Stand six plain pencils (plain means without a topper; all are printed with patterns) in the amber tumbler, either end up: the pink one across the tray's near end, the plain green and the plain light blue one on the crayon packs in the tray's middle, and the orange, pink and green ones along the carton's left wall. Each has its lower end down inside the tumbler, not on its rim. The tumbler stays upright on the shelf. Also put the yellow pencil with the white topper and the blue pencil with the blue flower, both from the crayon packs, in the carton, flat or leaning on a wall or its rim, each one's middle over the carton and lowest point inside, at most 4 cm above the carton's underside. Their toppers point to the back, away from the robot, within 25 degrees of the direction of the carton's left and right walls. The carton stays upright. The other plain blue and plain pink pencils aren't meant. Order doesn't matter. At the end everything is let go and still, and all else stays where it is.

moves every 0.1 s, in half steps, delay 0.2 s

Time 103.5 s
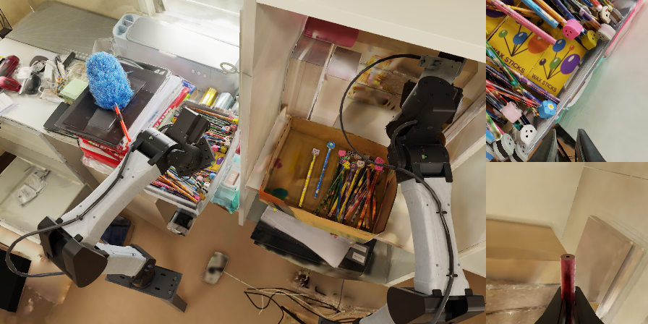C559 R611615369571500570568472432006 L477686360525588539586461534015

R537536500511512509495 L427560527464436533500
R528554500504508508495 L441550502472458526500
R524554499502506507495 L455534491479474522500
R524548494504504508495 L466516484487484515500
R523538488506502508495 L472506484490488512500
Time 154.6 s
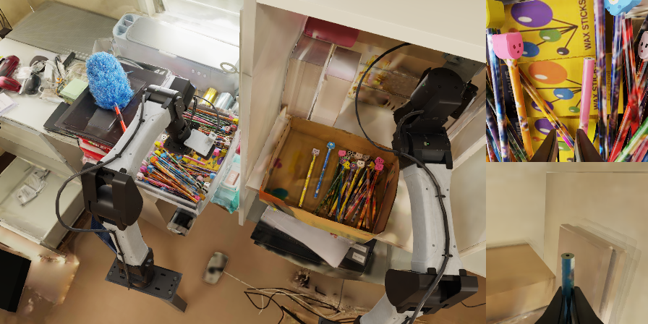C559 R621613371580494560559491420006 L465697374518598506458513410014

R522626529470502514495 L500506482489504501500
R521626531470500514495 L500506482489504501500
R520626530470500514495 L500506482489504501500
R518634531467500514495 L500504482489504501500
R514614527473500511495 L501504483490502499500
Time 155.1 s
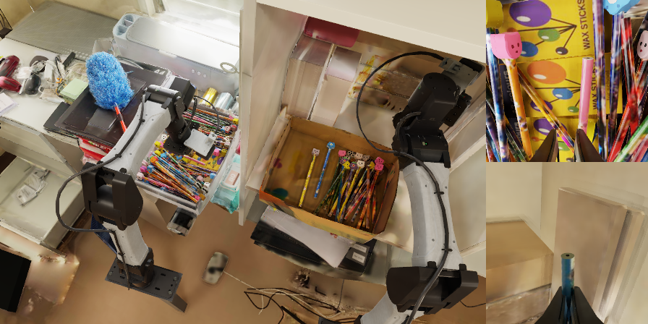C559 R624623373581502559559489420006 L465698374518598506458513410014

R509590521477500509495 L500500487494502498500
R508564512482502506495 L502500488
R506550508486504501495 L503500490
R508546506486504501495 L503500490
R508546506487504502495 L503500490
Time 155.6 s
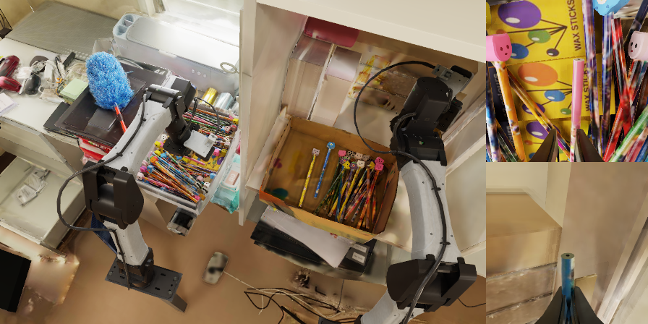C559 R625634376579510560561485422006 L465698373517599503457510410014

R508546506487504502495 L503500490
R508546506487504502495 L503500490
R508546506486504501495 L503500490
R508546506487504502495 L502500491
R508546506486504501495 L501500493
R508546506486504501495 L501500496
R508546506486504501495 L501500496
R508546506487504502495
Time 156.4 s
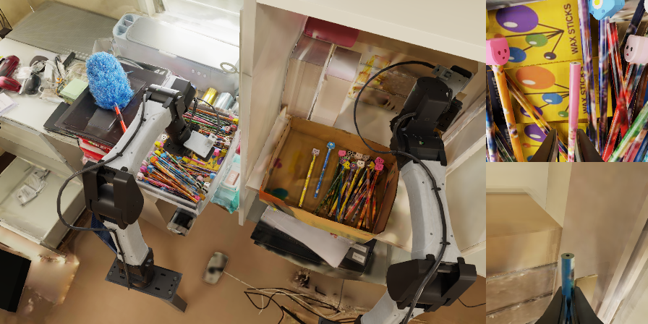C559 R625634376579510560561485422006 L465698372517598501457509410014

R508546506487504502495
R508546506487504502495
R508544506487504502495
R506542505487504502495
R506542505487504502495
R507540504489504501495
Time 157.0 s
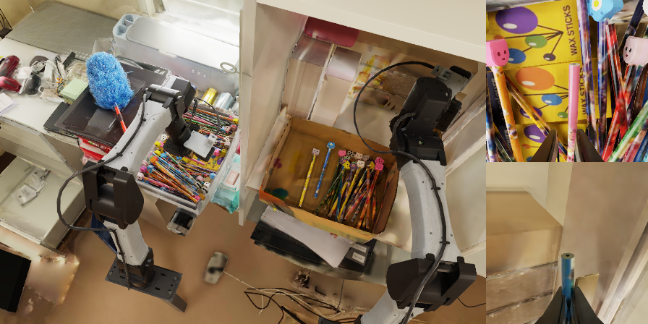C559 R625634377579510560561485422006 L465698372518598501457509410014

R507538504489504501495
R507538504489504501495
R506534502490504502495
R506534502490504502495
R506534502490504502495
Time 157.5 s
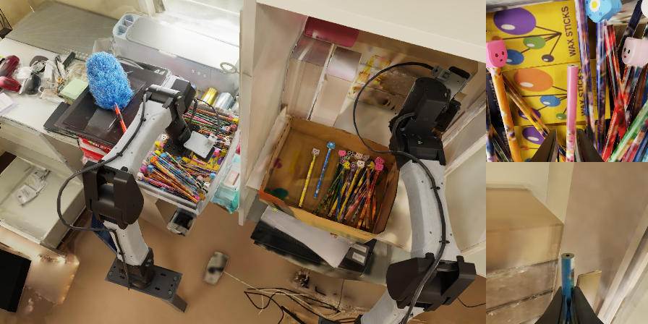C559 R625635377579511560561484422006 L465699372518598501457508410014

R506534502490504502495
R506534502490504502495
R506532502492504501495
R506528502492504501495
R506516500
R504506498
R503500497
R503498497
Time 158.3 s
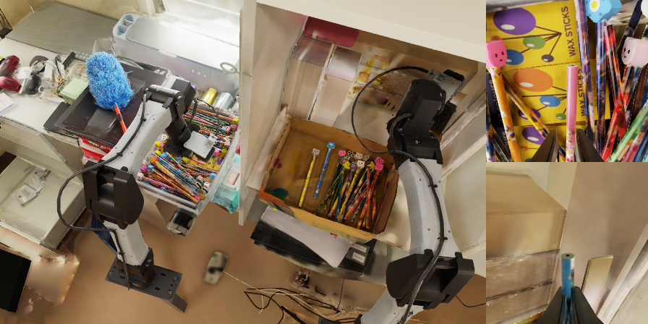C559 R626640378580514559560481423006 L465699372518598501457508410014

R503498497
R503498497
R503498497
R503498497
hold
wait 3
